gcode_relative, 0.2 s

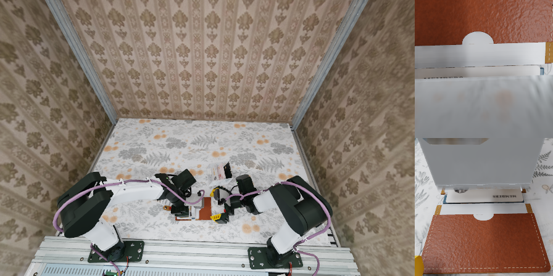R 184 -65 22, -4 90 -43, 100 4 0, 92. L 173 51 18, 0 -28 -96, -100 -3 1, 41. Camera -116 -40 837, 65 1 -76, 3 -100 1

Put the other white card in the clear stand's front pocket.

T1 G91 G1 X0.0 Y0.0 Z0.0 A0.0 B0.0 C0.0 S93.2
T2 G91 G1 X0.9 Y-4.3 Z0.9 A0.0 B0.0 C0.0 S40.8
